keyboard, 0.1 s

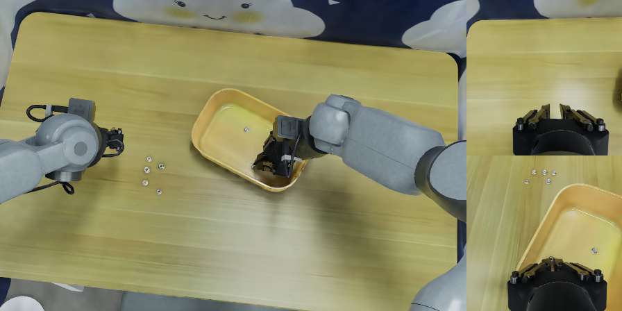R 48 1306 379, -43 90 1, 2 0 100, 8. L -246 1241 431, 5 91 42, 99 0 -12, 20. Camera 1333, 0 96 29, 100 0 0

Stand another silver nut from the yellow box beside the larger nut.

R> a6 r19 s1 x6
